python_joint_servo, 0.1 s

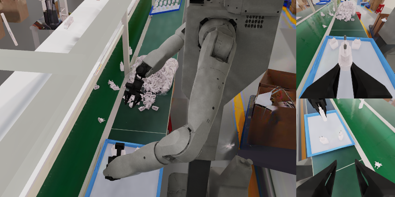R joints -20 -56 61 108 -32 -21 18, 431 -95 210, 28 68 -67, 93 -38 0, 49. L joints 22 60 -66 -77 31 -28 52, 412 275 126, -1 -86 -51, -100 2 -1, 26. Torso joints -115. Base. Head 0 60. Camera 132 1456 1328, 10 -82 -56, -99 -12 0
right.servo_j([-0.346, -0.985, 1.068, 1.883, -0.566, -0.363, 0.315])
right.gripper.move(0.049)
left.servo_j([0.386, 1.046, -1.144, -1.340, 0.544, -0.480, 0.907])
left.gripper.move(0.026)
torso.move(-0.115)
base.move(0.000, 0.000, 0.000)
head.move(0.000, 1.048)

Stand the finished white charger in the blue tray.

right.gripper.move(0.050)
left.servo_j([0.347, 1.017, -1.099, -1.293, 0.529, -0.502, 0.919])
left.gripper.move(0.010)
